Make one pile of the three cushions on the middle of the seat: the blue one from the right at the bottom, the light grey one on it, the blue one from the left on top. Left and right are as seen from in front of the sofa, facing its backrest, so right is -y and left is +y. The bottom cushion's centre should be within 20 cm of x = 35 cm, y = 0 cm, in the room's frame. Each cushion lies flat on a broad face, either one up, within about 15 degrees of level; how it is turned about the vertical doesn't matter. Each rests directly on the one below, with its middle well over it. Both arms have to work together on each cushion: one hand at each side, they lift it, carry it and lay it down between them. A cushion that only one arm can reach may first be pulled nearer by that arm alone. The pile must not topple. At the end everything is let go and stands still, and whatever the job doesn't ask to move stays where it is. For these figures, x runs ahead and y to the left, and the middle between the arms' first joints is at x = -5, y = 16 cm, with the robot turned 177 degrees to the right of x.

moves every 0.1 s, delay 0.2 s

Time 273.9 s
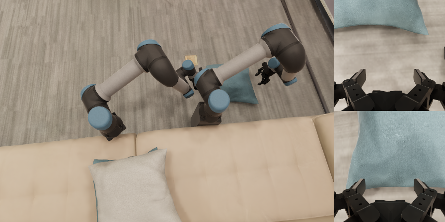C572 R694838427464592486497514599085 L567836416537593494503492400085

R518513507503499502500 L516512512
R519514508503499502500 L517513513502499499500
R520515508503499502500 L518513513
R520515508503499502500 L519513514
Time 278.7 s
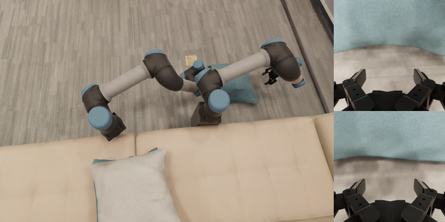C572 R716852436457590496494501600085 L587848429538593501506499400085

R490523500 L505522500
R489524500 L505523500
R489523501 L505522500
R489523501 L504522500
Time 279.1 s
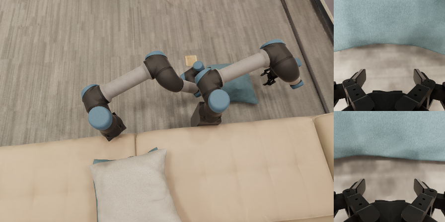C572 R715856436457590496494501600085 L588853429538593501506499400085

R489523501 L504523500
R489523501 L505524500
R489524501 L505524500
R489524501 L505524500
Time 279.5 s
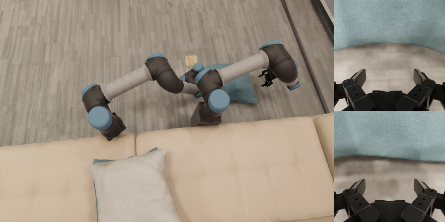C572 R712862436457590496494501600085 L589858429538593501506499400085

R489524501 L505524500500499500500
R490522502 L504523500
R490522502 L504523500
R490522502 L504523500
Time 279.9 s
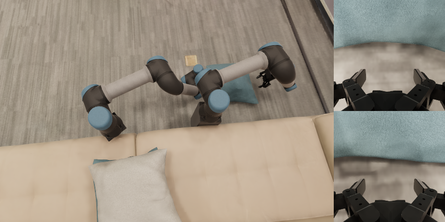C572 R710868436457590496494501600085 L590864429538593501506499400085

R491522502 L504523500
R491521502 L504522500
R491520502 L504521500
R492519501 L504520500
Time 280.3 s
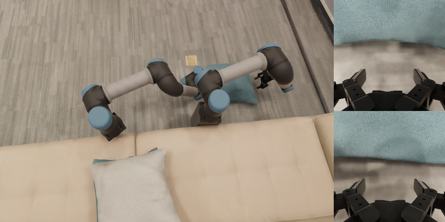C572 R708873436457590496494501600085 L591869429538593501507499400085

R492517501 L504518500
R493516501 L503517500
R493514502 L503515500
R492511502 L505511500
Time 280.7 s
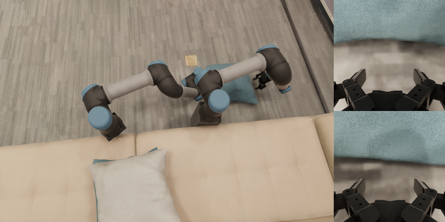C572 R707877436457590496494501600085 L592874429538593501507499400085

R491507502 L506508500
R491505501 L508505500
R490503501 L508504500
R489502500 L508503500
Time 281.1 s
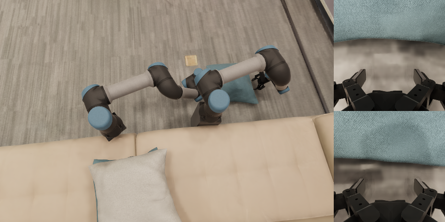C572 R705879436457590496494501600085 L593876429538593501507499400085

R490501500 L508502500
R491500501 L507502501
R493499501 L506502501
R494498502 L506502501
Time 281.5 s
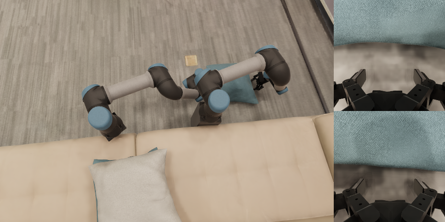C572 R703881435456590496494502600085 L595877429538593501507499400085

R495497502 L505502500
R496496502 L505502500
R497496502 L505501500
R497496502 L504501500
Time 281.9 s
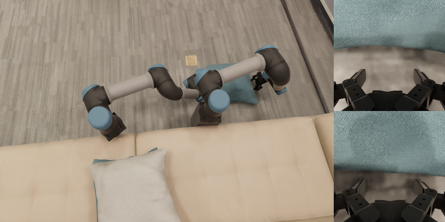C572 R701881435456590496494502600085 L597877429538593501507499400085

R497496503 L504501500
R496496503 L504501500
R496496503 L504501500
R495497502 L504501500
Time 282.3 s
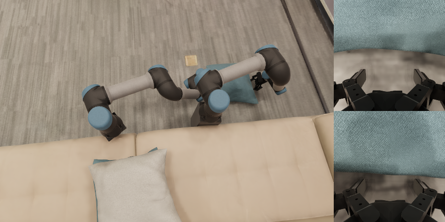C572 R701881435456590496494502600085 L598877429538593501507499400085

R495497502 L505501500
R495497502 L505501500
R495497502 L505501500
R495497502 L504500500
